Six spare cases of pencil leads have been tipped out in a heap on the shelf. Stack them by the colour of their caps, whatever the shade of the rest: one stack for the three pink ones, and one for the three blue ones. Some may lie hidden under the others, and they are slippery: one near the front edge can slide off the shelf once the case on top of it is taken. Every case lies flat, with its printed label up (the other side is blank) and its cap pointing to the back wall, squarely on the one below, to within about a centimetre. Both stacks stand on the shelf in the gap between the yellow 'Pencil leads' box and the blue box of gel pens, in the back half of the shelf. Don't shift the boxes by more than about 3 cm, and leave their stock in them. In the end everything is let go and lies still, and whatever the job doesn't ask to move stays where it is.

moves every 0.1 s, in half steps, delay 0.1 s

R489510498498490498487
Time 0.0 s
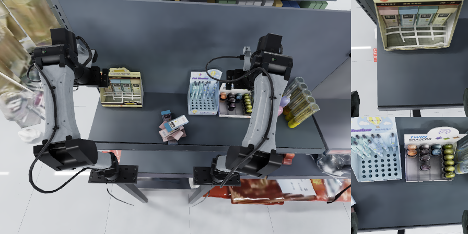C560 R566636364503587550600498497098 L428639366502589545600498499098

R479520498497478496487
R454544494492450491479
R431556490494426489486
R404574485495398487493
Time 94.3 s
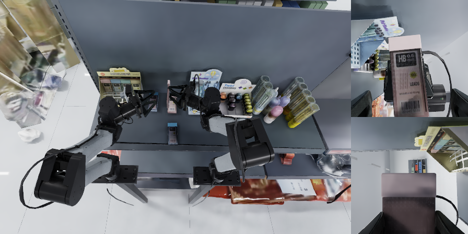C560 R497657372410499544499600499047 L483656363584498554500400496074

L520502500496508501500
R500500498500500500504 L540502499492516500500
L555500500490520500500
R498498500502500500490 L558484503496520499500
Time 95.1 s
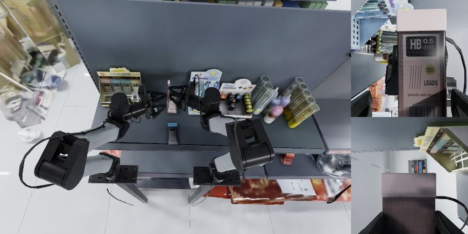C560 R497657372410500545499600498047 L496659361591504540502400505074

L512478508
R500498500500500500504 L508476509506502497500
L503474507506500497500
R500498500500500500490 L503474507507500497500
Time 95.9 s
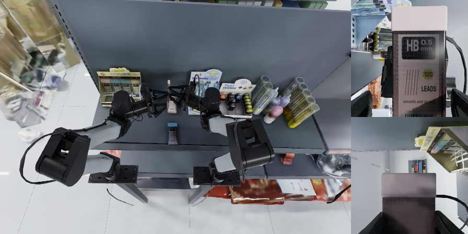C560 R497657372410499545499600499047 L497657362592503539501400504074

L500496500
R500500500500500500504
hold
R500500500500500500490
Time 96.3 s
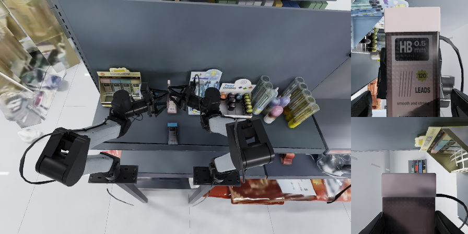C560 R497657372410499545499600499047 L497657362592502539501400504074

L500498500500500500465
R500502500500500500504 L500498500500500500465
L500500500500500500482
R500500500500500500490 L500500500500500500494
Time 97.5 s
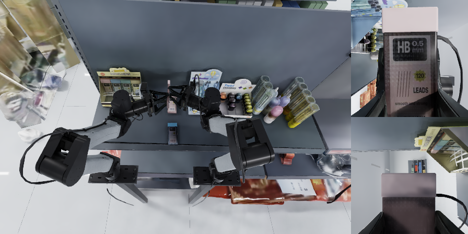C560 R497657372410500545499600499057 L497656362592502539500400503047

R500500500500500500517
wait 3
R504500501
R508500500500502500500
R536500497500510498500 L498502500500498502500
R564498496499520496500 L496504503
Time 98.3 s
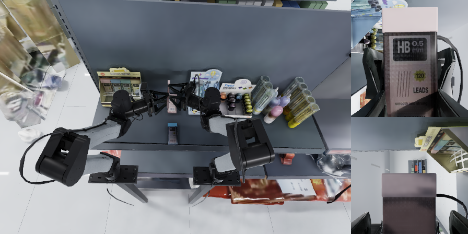C560 R498657372411499546499600500074 L497656362592502539500400503047

R608498490492532489500 L489520508497490515500
R634502485483540485500 L485534515495484525500
R637512481474538480500 L478558524493474550500
R622530475461532479500 L475578531492468569500
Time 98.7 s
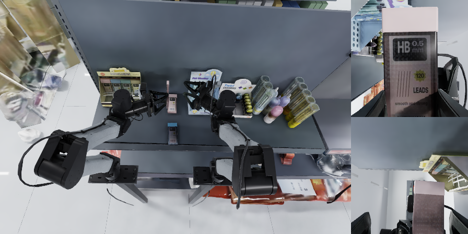C560 R520649371426500567504600505074 L496659364589510545509401506047

R581544479456518484500 L476602533490468589500
R554538482461510489500 L469624532487470606500
R519536482471500495500 L463634529487478618500
R503528485478496500500 L454640527487486627500
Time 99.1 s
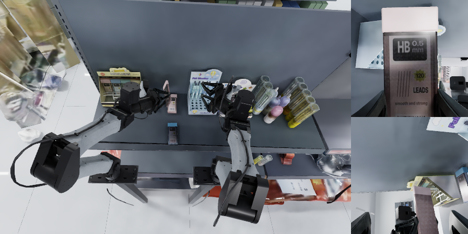C560 R533652370436516575512599490074 L497667371571544555546412510047

R496516489486494503500 L447636522488496632500
R495502493493494503500 L442626517488506634500
R495496495496494503500 L441608513491512626500
R495494495498494502500 L438592507491518618500
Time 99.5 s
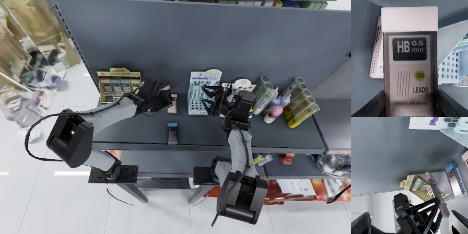C560 R533655369435520573512598484074 L496683376535577552587453511047

R497492496 L439572499493516595500
R498494498 L444554496494514576500
L451534491493508552500
L462520491494504536500
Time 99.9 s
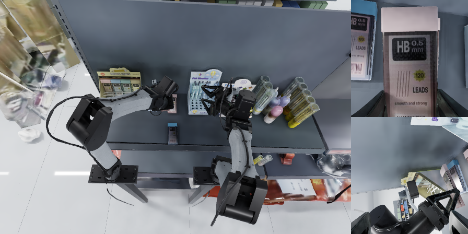C560 R532654368433519572512598485074 L492691378509586550599487504047

L470514489496502523500
L474514491495502517500
L478514490495502515500
L480514490494502513500
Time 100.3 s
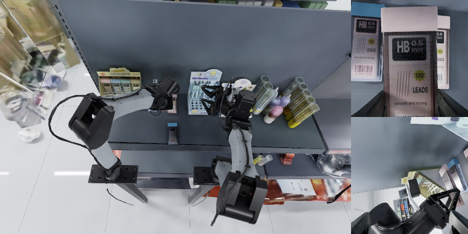C560 R532654368433519572511598484074 L490691378505586550600492503047

L482514491494500511500
L489512494495500507500
L493508495
L498504498
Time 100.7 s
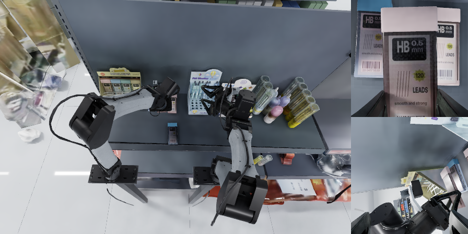C560 R532654368433519572511598484074 L488693376501588548600497503047

hold
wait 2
L521512516498502502500
L542526531494504503500
L561538542493506505500
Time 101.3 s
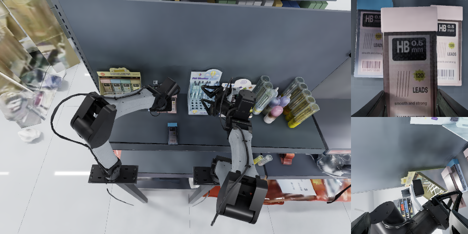C560 R532654368433519572511598484074 L490695379500589546600499503047

L569542540493508505500
L558538528493508503500
L544532520494506503500
L526522509494504501500
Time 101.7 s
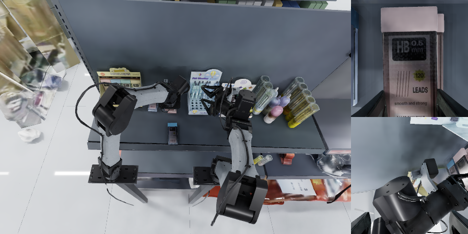C560 R532654368433519572511598484074 L500702385498590543600502500047

L519518505496504501500
L514512499
L512508498
L512504498
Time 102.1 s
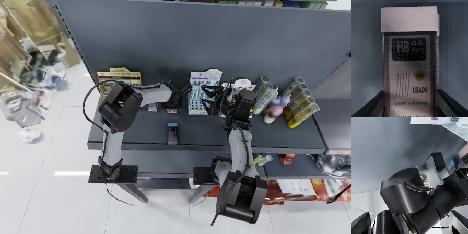C560 R532654368433519572511598484074 L501705386497591542600503499047

L512502498
L512502498
L510502498
L508502499
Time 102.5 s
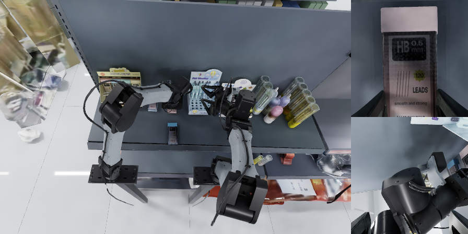C560 R532654368433519572512598485074 L501705386498591542600503498047

L506500501
hold
hold
hold
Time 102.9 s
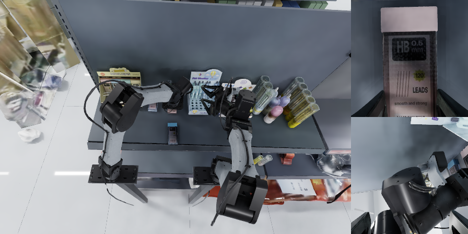C560 R532654368433519572512598485074 L502705386499591542600502498047

hold
hold
L498500500498500500526
L498500500498500500526
L498500500498500502516
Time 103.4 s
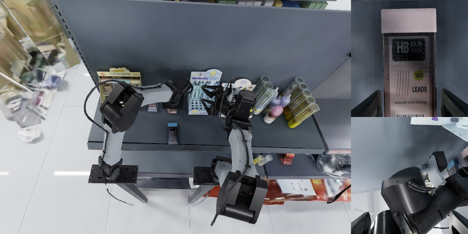C560 R532654368433519572512598485074 L503705386499591542600502498071

L495502497
L495504497
L493504495
L495502497
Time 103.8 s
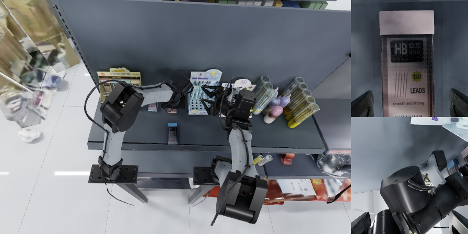C560 R532654368433519572512598485074 L503705386499591541600502498072

L496500499
L498490500502500500500
L498480500506500497500
L499460496509500492500
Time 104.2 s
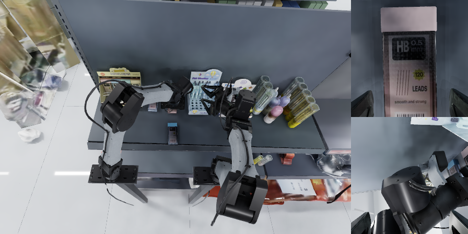C560 R532654368433519572512598485074 L502705386498591541600503498072

L500440492512500488500
L499428462515498485500
L502424436515498481500
L502450392511496482500
L502474367507494482500
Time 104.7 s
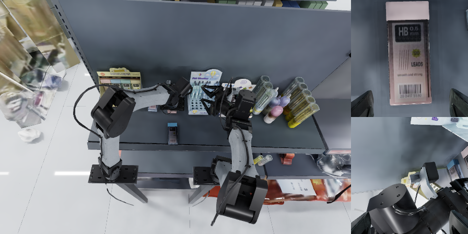C560 R532654368433519572512598485074 L503697376505589545600497495072

L496498350503490485500
L496506348501488486500
L495502375503484485500
L491500398503482485500
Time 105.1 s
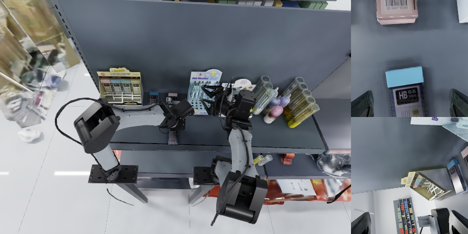C560 R532654368433519572511598484074 L504699349509590543599494492072

L487496439504480489500
L482496467504482491500
L482494491505484493500
L482492499505488495500
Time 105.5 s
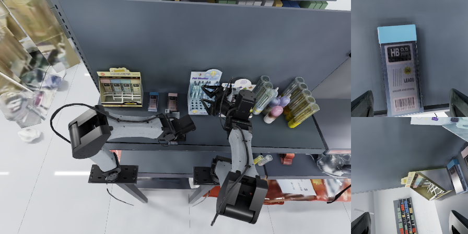C560 R532654368433519572511598485074 L504700341510590543599490497072

L486490501505492495500
L488490500506494497500
L488490500504494497500
L488492500504496497500
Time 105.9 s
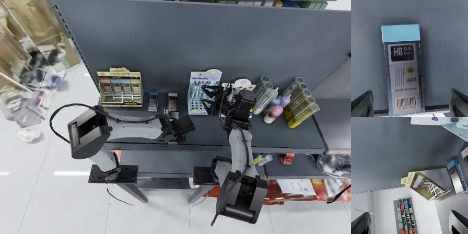C560 R532654368433519572511598485074 L503699341510589544599490499072

L488494500
L492496500
hold
hold
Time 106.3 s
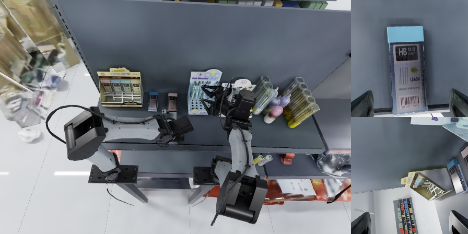C560 R532654368433519572511598485074 L502698341510589545599489500072

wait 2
L503520504499498504500
L503538507498498511500
L504554511495496515500
L507562513495496517500
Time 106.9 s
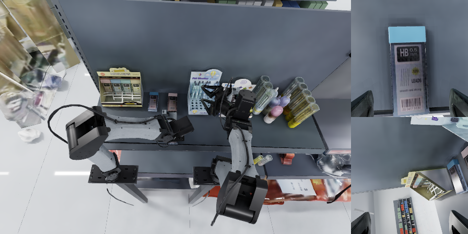C560 R532654368433519572511598485074 L501702341506589544600493501072

L511548516496496511500
L517532517499496506500
L520518519
L515514517500498500500
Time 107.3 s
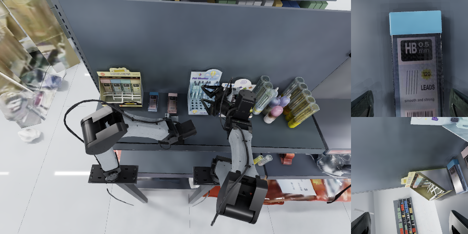C560 R532654368433519572511598485074 L502709342499591542600500501072

L513510514
L510506512
L508504513
L508504511
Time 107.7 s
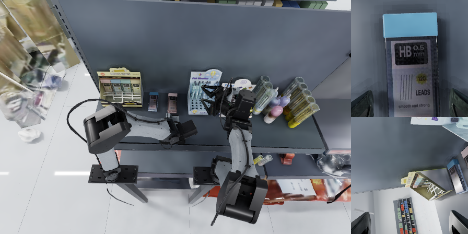C560 R532654368433519572511598485074 L502710342500590543600499502072

L508504511
L508504511
L508504509
L505504505
hold
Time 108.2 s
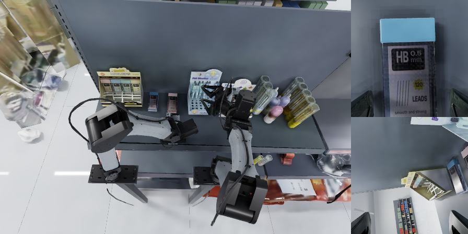C560 R532654368433519572511598485074 L503710344500590543600499503072

hold
hold
hold
L500500500498500502468
L500500500498500502468
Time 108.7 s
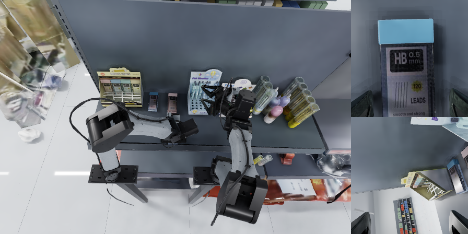C560 R532654368433519572511598485074 L504710344500590543600499503057

L500500498498500502483
L493504495498500502494
L493504495498500502494
L493502495498500502494
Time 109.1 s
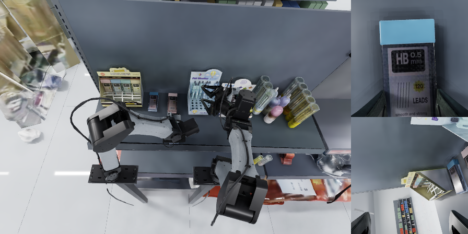C560 R532654368433519572511598485074 L504710344499590543600499503047

L495498497500500500504
L495494497
L498476498502500491500
L498460498506500487500
L495436507510502478500
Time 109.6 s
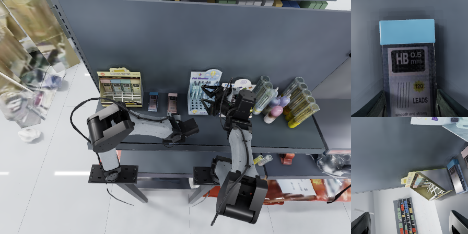C560 R532654368433519572511598484074 L503709344500590543600499503047

L495418515513504473500
L482420546514510477500
L472428570514516485500
L457452606510526500500
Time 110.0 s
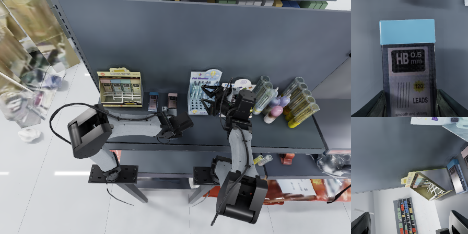C560 R532654368433519572511598484074 L500697350510587548599488502047

L452466625510536508500
L462474621508542511500
L482472611510544510500
L506478578509540504500
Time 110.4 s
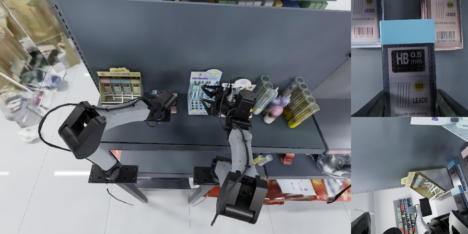C560 R532654368433519572511598484074 L487695369507588547600496493047

L516480552509532502500
L522482529507524497500
L524480520509516494500
L522482518509508492500
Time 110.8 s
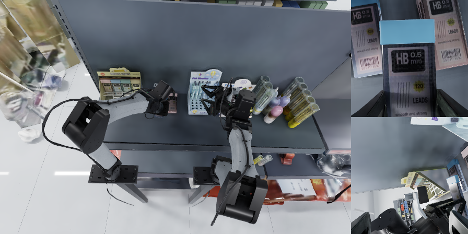C560 R532654368433519572511598484074 L487695373510588546598499480047

L522480518509504492500
L519482517509504492500
L519482517508502490500
L517484515507502493500
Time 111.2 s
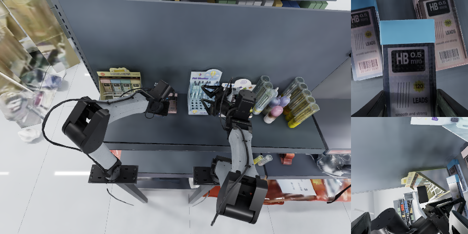C560 R532654368433519572511598484074 L488694374511588547598499478047

L514486512505502493500
L510490508
L502496502
L498500498
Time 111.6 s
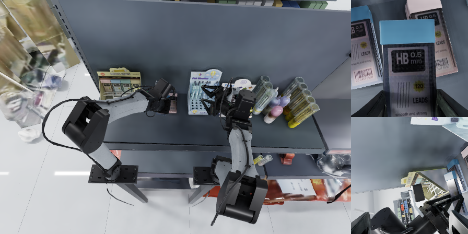C560 R532654368433519572511598484074 L490693375515586549597496477047

hold
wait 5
L476514523498490502500
L454526547495482505500
L438542569493476507500
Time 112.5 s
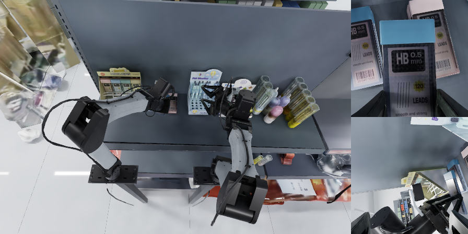C560 R532654368433519572511598484074 L487694378512587548598497482047

L439550576491476508500
L454544561493484505500
L468534549494488503500
L485524531498494500500
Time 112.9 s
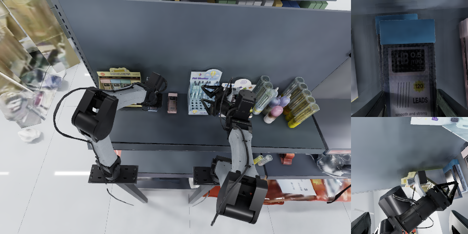C560 R532654368433519572511598484074 L476701388502590544600500494047

L496518521498498500500
L501514514
L502512510
L503510507
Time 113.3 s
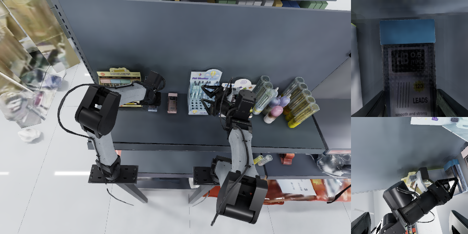C560 R532654368433519572511598484074 L475703390502590544600500496047

L503508506
L503508504
L503508504
L503508504
L503506504
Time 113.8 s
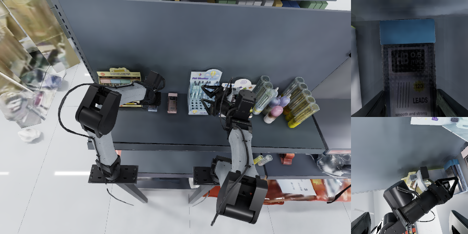C560 R532654368433519572511598484074 L475704391502590544600500495047

L503502504
hold
hold
hold
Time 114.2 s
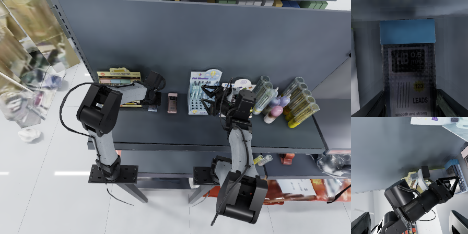C560 R532654368433519572511598484074 L476704391502590544600500495047

L500500500500498500522
L500500500500498500522
L500500498500498500514
hold
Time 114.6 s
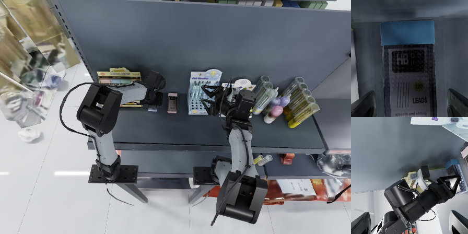C560 R532654368433519572511598484074 L476704391502590544600500495068

hold
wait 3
L498492498
L498482498504500499500
L497458494509500496500
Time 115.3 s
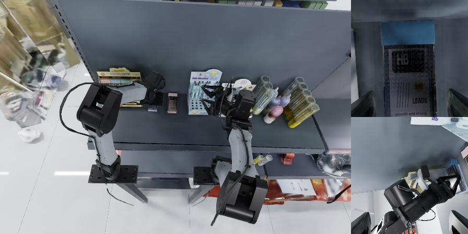C560 R532654368433519572511598484074 L476704391502590544600500496068

L494434491515500493500
L484402470519500492500
L474384448517500493500
L460384414511500496500
L447392390
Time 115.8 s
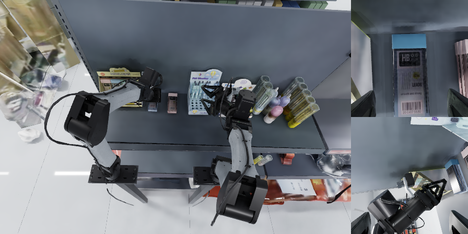C560 R532654368433519572511598484074 L474686388507583555600494496068

L441414381
L444432384491500506500
L456466405487500507500
L466486425487500507500
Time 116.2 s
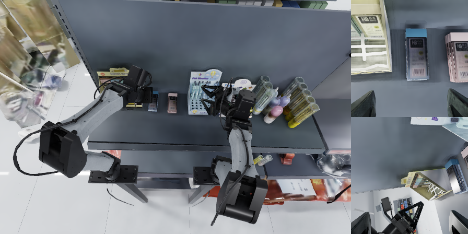C560 R532654368433519572511598484074 L467670373508582557600493496068

L479500451489500506500
L488502470493502505500
L492502479
L495498485
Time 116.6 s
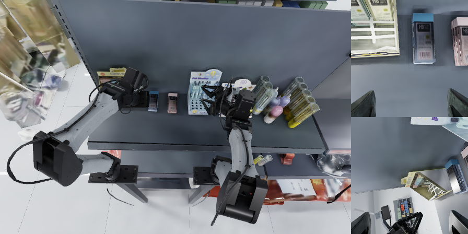C560 R532654368433519572511598484074 L464671369506584553600495497068

L498496488
L498496488
L498496490
L497498493
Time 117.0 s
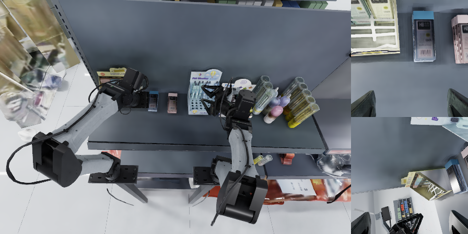C560 R532654368433519572511598484074 L464670368506584554600495496068

L497504496
L498506498
L500506498
hold
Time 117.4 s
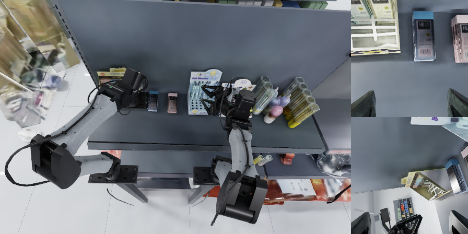C560 R532654368433519572511598484074 L464670367506584554600495496068

hold
hold
hold
hold
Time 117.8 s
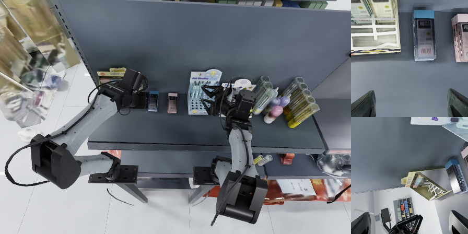C560 R532654368433519572511598484074 L464670367506584553600495496068

hold
hold
hold
hold
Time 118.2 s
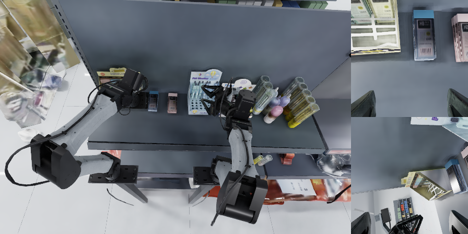C560 R532654368433519572511598484074 L464670367506584553600495496068

hold
hold
hold
hold
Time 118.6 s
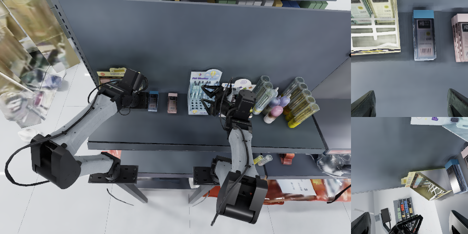C560 R532654368433519572511598484074 L464670367506584553600495496068

hold
hold
hold
hold
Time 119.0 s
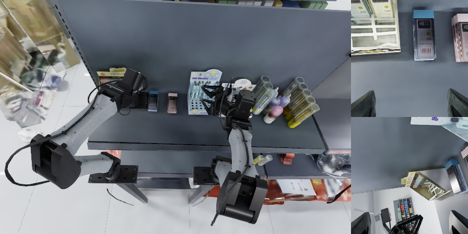C560 R532654368433519572511598484074 L464670367506584553600495496068

done
